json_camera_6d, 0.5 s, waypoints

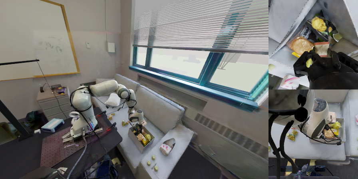R 95 568 1081, 9 90 42, 11 -42 90, 52. Camera 1075, 6 -89 -45
{"arm": {"position": [0.095, 0.568, 1.081], "rotation": [-0.989, 0.034, 0.141, 0.114, -0.425, 0.898], "gripper": 0.052}}

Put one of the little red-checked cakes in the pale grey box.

{"arm": {"position": [0.105, 0.569, 1.083], "rotation": [-0.987, 0.050, 0.151, 0.115, -0.435, 0.893], "gripper": 0.052}}
